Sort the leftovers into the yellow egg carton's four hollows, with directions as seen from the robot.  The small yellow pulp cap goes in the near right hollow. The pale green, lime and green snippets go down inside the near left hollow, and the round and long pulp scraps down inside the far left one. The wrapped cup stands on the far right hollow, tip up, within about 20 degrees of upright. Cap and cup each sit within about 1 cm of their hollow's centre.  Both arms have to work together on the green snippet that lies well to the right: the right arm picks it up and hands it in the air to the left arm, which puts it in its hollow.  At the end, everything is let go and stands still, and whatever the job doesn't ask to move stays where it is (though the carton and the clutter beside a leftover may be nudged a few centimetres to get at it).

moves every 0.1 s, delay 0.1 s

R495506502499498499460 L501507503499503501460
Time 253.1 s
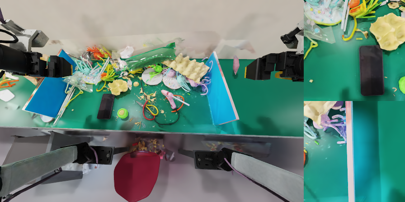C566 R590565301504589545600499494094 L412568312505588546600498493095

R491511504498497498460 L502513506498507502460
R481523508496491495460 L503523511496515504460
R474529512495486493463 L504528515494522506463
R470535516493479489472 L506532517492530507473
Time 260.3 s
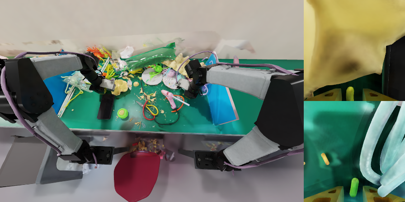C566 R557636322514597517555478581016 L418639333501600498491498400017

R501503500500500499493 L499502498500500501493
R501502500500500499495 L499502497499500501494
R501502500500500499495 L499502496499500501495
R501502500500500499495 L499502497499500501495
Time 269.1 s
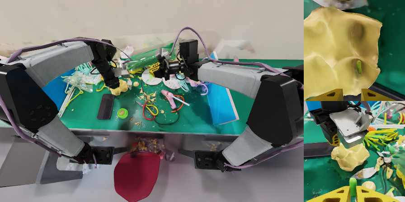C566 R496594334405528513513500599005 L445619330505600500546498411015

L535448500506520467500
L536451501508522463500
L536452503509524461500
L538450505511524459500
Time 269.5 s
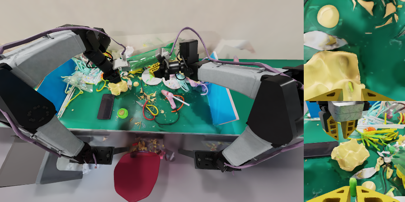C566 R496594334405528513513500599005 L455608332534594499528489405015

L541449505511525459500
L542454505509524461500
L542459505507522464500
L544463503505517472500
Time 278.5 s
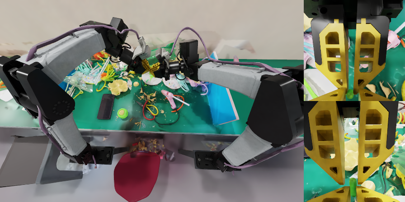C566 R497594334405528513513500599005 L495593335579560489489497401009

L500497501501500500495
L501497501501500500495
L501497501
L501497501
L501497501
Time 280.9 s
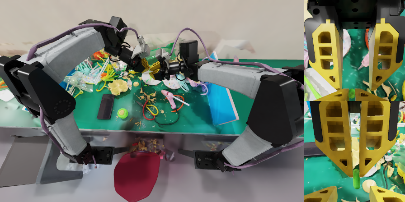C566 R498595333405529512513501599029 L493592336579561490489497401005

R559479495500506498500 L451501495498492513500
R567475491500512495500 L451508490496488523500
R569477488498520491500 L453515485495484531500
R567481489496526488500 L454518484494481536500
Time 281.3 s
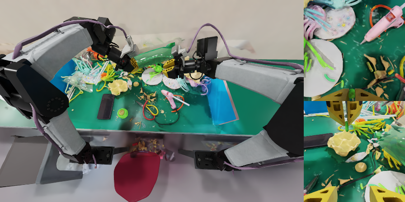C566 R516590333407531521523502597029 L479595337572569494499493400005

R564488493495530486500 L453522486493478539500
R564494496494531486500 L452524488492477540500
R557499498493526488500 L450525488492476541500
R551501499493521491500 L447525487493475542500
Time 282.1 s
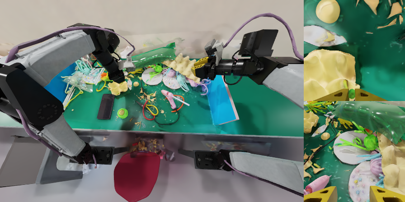C566 R547584329429548551559502581029 L455612330515599497543491410005

R510491500 L462523493501494513500
R506488501503500499500 L469519500505496508500
R504488502504500499500 L479517505507498505500
R504488502504500499500 L486518507507499504500
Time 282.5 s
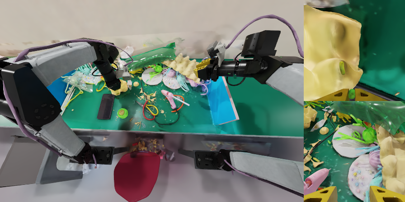C566 R549585328430550551560502580029 L445623326504600492549491414005

R504488502504500499500 L489517508507500504500
R504488503504501500500 L490515508506501504500
R503489502503501500500 L491511507505501504500
R501492501 L491509506504501504500
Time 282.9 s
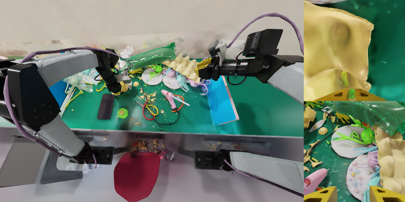C566 R550584328430550551560501580029 L444629326504600495550494414005

R500493501 L491505504503500504500
R500496500 L491503502502500504500
L491501502502500504500
L491501501501500504500
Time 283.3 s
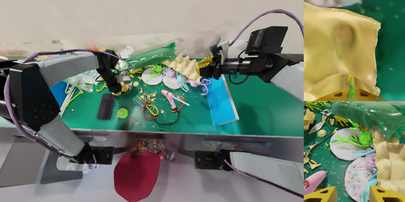C566 R550582328430549553560499580029 L444631327504600498550496413005

L490500500501500504500
L490500500500500504500
L492500499500500504500
L495499499500501503500
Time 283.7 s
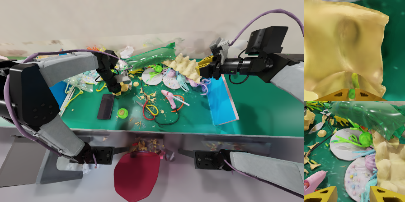C566 R550582328430549553560499580029 L442632328503600498550497414005

L497499499
L499499498
L500499498
L500499498
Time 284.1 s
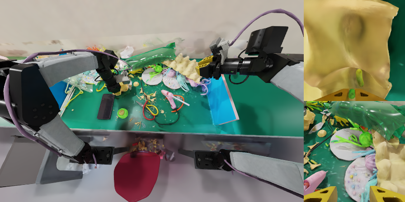C566 R550582328430549553560499580029 L441631328500600499550499413005

L501499498
L501499498
hold
hold
hold
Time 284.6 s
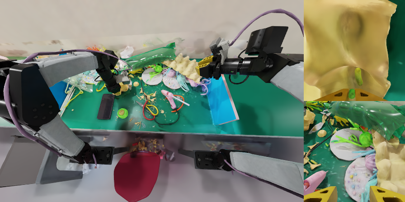C566 R550582328430549553560499580029 L441631328500600498549498413005

hold
hold
L500491501501499500514
L500483501501499500513
L507466503501499499509
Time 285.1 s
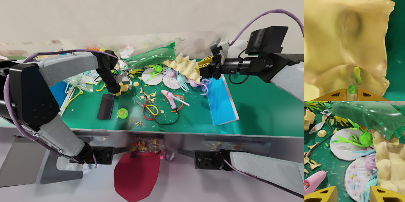C566 R550582328430549553560499580029 L441631327500600497549497413013

L513451507
L537458514506500501500
L558475513507502503500
L573496512508503505500
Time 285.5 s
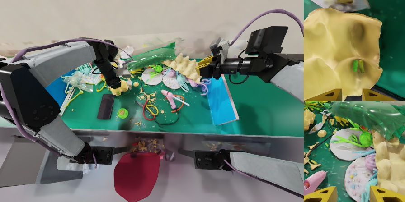C566 R550582328430549553560499580029 L447619331500600502548502412017

L575513515507501507500
L566522519506498507500
L561522523507496507500
L547520521506495505500
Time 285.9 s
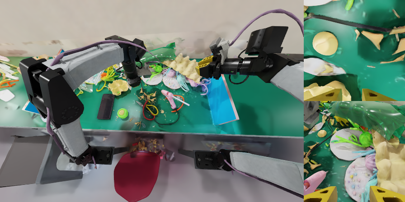C566 R550582328430549553560499580029 L474620334497599510540510409017

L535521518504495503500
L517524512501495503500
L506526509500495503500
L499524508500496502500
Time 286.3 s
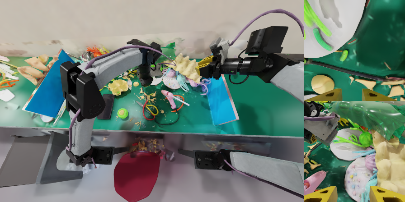C566 R550582328430549553560499580029 L486625337495599513541514410017

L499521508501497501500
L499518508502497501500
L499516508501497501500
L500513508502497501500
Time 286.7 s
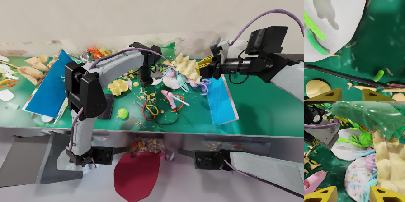C566 R550582328430549553560499580029 L486628337494599513541514410017

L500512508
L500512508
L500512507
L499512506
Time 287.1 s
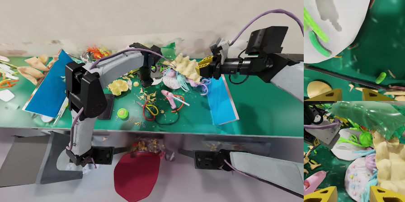C566 R550582328430549553560499580029 L486628338494599514542515411017

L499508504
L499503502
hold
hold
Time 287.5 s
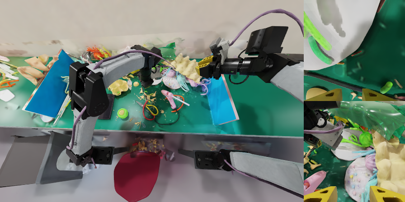C566 R550582328430549553560499580029 L486631339493599514544516412017

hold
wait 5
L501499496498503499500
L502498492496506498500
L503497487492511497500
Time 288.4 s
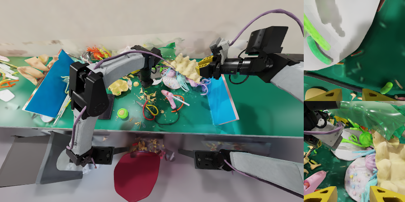C566 R550582328430549553560499580029 L485632339492599514543516411017

L503496484489516495500
L503494482488517494500
L503493483488517494500
L504493484490513495500
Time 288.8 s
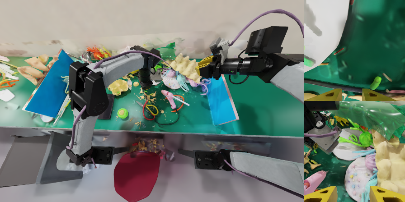C566 R550582328430549553560499580029 L486633336496600506533507406017

L504493485492510496500
L505494488495507496500
L505496490497505497500
L504496491498504497500
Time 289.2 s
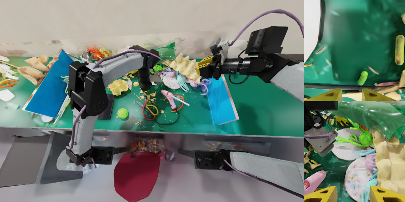C566 R550582328430549553560499580029 L486633333497600500526501403017

L504494494499503497500
L506491498500502496500
L507488499501502496500
L507488499501502496500
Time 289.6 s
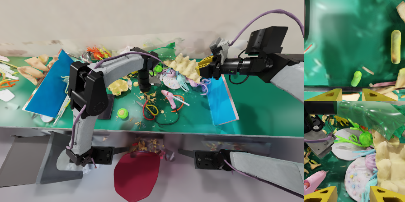C566 R550582328430549553560499580029 L485635331496600497525499403017

L507488500501502496500
L506488500501502496500
L505488501501501497500
L503489502502501497500
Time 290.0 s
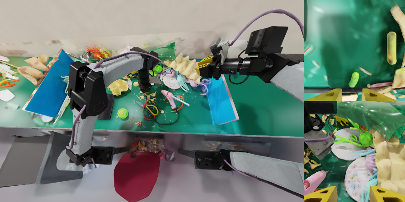C566 R550582328430549553560499580029 L485634331498600497524497403017

L502492502
L500497500
hold
L499504499
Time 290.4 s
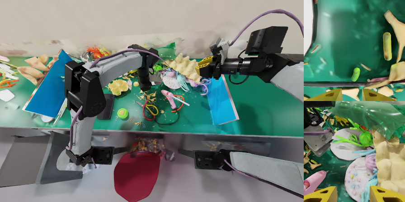C566 R550582328430549553560499580029 L486631331501600499523499403017

L499504499
L499504499
L499504499
L499504499
L499503499
L499503500
L499502500
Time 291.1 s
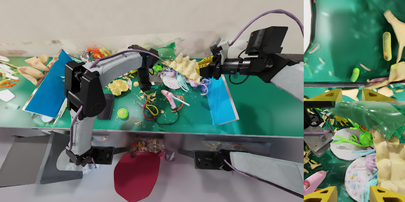C566 R550582328430549553560499580029 L486631331500600499523499403017

hold
hold
hold
hold
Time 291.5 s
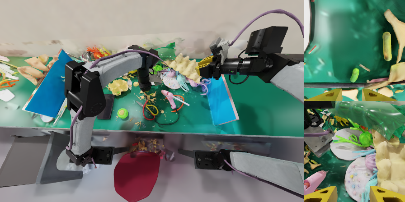C566 R550582328430549553560499580029 L486632331500600499523499403017

L501507499
L502512499
L502516499
L504517500
L504517500
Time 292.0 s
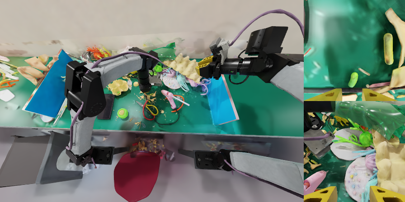C566 R550582328430549553560499580029 L486634331500600498523498403017

L503517500
L502516500
L501516500
L501513500
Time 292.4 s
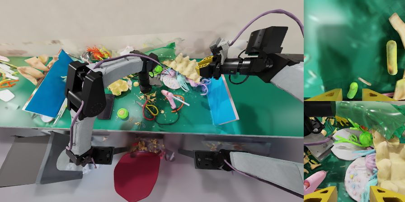C566 R550582328430549553560499580029 L486637331501600499523499403017

L500512499
L500510499
L500509499
L499509498
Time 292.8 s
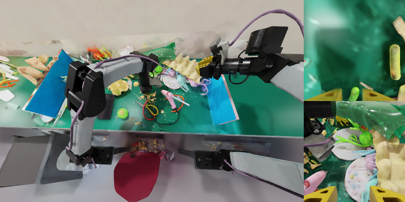C566 R550582328430549553560499580029 L487638331501600500523500403017

L499509498
L499509498
L500508498
L500507499
L500505499
